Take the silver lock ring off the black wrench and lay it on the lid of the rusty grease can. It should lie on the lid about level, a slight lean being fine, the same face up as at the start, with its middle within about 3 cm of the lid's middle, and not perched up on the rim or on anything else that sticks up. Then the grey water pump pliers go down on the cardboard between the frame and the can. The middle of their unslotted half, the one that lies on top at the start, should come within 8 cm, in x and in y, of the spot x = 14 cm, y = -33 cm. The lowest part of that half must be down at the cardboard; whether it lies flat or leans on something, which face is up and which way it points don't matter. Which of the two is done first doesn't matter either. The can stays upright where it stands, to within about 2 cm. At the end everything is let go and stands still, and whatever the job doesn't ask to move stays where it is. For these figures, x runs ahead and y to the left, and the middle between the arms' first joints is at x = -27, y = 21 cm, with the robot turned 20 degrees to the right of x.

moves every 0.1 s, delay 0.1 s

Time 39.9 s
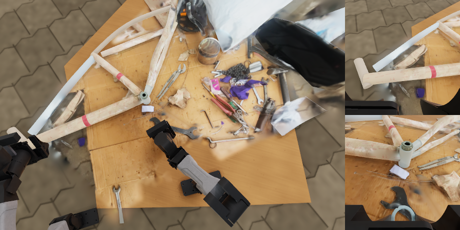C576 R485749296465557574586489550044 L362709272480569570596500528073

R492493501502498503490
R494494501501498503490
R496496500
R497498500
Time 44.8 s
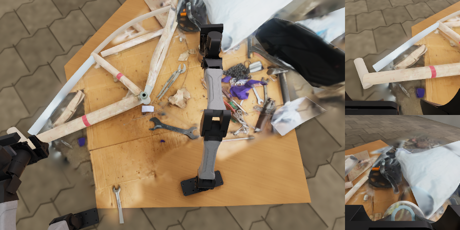C576 R546723400509542590599488495044 L362709272480569570596500528073

R509534504496504500490
R509533503496504500490
R509532502496504500490
R509531501496504501490
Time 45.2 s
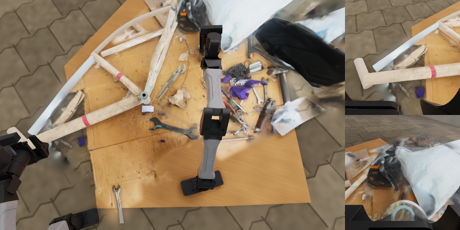C576 R546726401510542590599488495044 L362709272480569570596500528073

R508533500496503501490
R508537499495503501490
R508539497494503501490
R508541496493503501490
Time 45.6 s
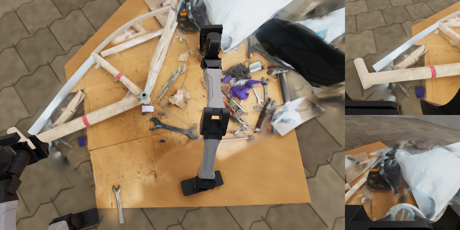C576 R546725403510539592599488494044 L362709272480569570596500528073

R508542495492504501490
R508542495492504501490
R508541495492503501490
R508541495492503501490
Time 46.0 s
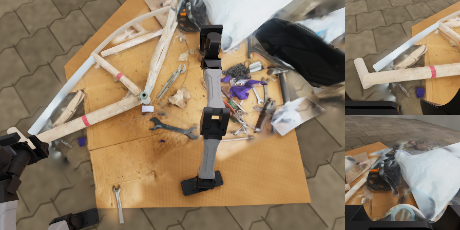C576 R546726403510539592599488494044 L362709272480569570596500528073

R507537495493503501490
R505525496495503500490
R502508499
hold
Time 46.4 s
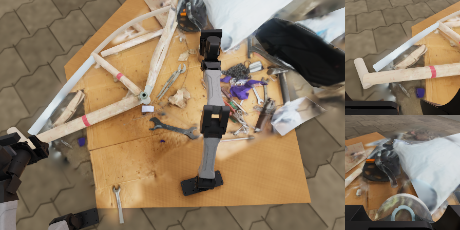C576 R548735402512545589599489493044 L362709272480569570596500528073

hold
hold
R500500500500500500517
R501500500500500500517
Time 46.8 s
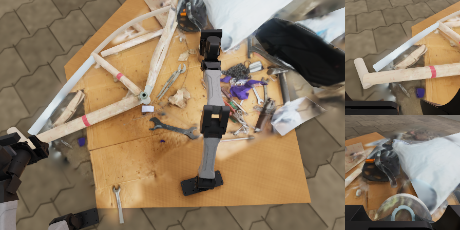C576 R548735402512545589599489492044 L362709272480569570596500528073

R500500500500500500516
hold
hold
hold
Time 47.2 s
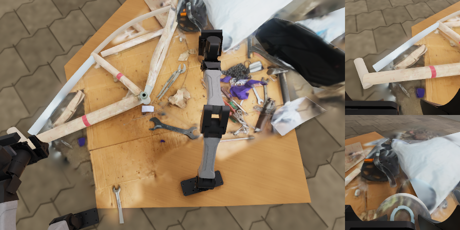C576 R548736401513545588599488491060 L362709272480569570596500528073

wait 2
R499489500
R499478500
R500462499
R500446500503500499500
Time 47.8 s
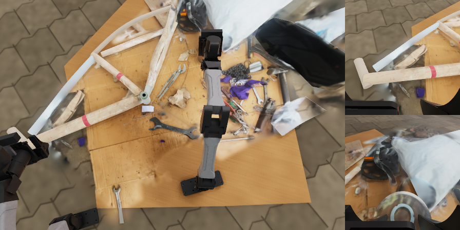C576 R548735400513549587599488492060 L362709272480569570596500528073

R499439491506500499509
R498439480508499499509
R497445470506499500510
R497441470507499500500
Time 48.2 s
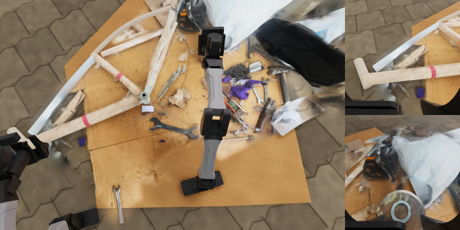C576 R548729396513551585599488492069 L362709272480569570596500528073

R498444482509500499500
R498454491509500499500
R498466495507500499500
R498474495505499500500
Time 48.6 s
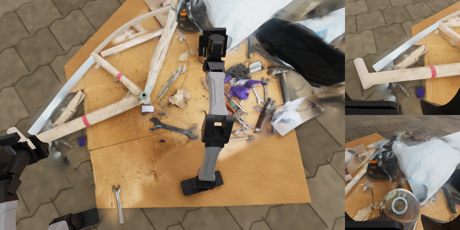C576 R548721391513549586599488492072 L362709272480569570596500528073

R498473496505499500500
R498470497506499500500
R498471498506499499500
R499476499505500499500
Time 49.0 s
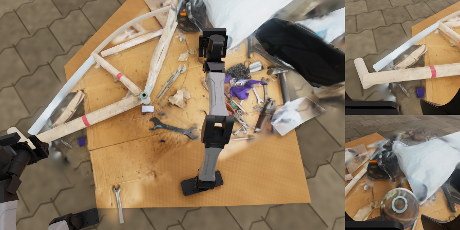C576 R548719390513548587599488492072 L362709272480569570596500528073

R499488499
hold
R499507501
R500507501
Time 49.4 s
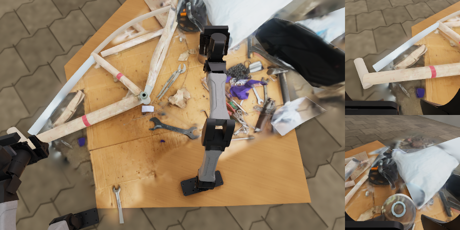C576 R548713390513544589599489491072 L362709272480569570596500528073

R500507500
R500507501
R500507501
R500506501
R500506501
R501506501
R501506501
R500506501
R500506501
R500505501
R501505500
R501504500
R500503500
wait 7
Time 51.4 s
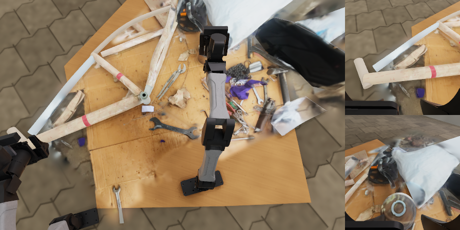C576 R548714390513544589599488491072 L362709272480569570596500528073

hold
hold
hold
hold
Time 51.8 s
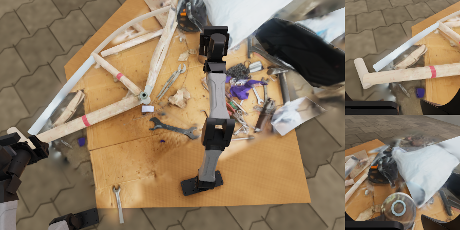C576 R548714390513545589599488491072 L362709272480569570596500528073

hold
